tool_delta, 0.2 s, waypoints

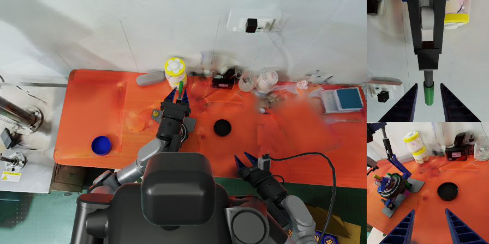R 242 1030 188, -43 39 81, 90 29 33, 50. L -12 944 446, 22 18 96, -97 -2 23, 38. Camera 1244, 0 95 31, 100 0 0

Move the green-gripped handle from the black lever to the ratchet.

R499500500500500500501 L500500503500499499499
